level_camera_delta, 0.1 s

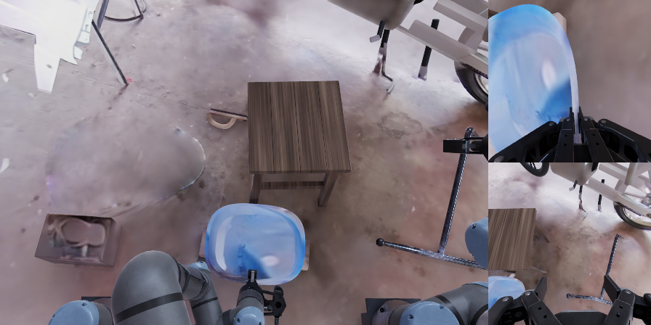R 489 745 376, 0 88 48, 100 0 1, 88. L 10 1265 137, 3 90 44, -8 44 -90, 8. Camera 1381, -1 91 41, 100 1 0

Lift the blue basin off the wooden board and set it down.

L500489500500500500492
